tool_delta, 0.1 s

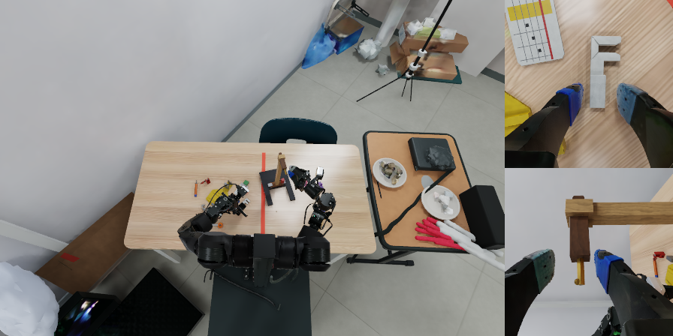R 154 1031 525, -67 1 74, 0 100 -2, 33. L -62 1304 470, 34 88 32, 71 -2 -70, 29. Camera 1328, 0 89 46, 100 0 0

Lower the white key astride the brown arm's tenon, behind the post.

R500500500500500500501 L500497507500501501499
